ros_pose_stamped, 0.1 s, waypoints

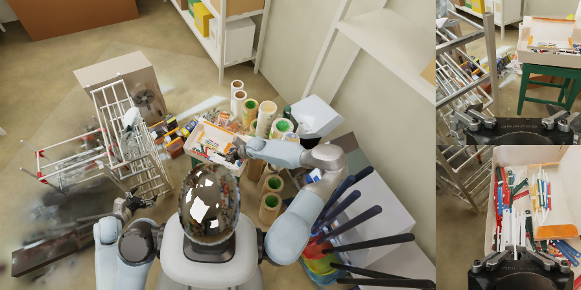R 545 -48 491, 25 44 -86, 89 -47 2, 6. L 299 322 580, 79 -23 -57, -28 -96 1, 104. Camera -172 -21 1708, 56 2 -83, 5 -100 1
right_pose: {position: {x: 0.5451, y: -0.0483, z: 0.4915}, orientation: {x: -0.824, y: -0.501, z: -0.231, w: 0.129}}
right_gripper: {position: 0.0063}
left_pose: {position: {x: 0.2993, y: 0.3220, z: 0.5795}, orientation: {x: 0.878, y: -0.122, z: 0.457, w: 0.067}}
left_gripper: {position: 0.1036}

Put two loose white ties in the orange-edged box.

right_pose: {position: {x: 0.5536, y: -0.0486, z: 0.5094}, orientation: {x: -0.818, y: -0.509, z: -0.246, w: 0.111}}
right_gripper: {position: 0.0000}
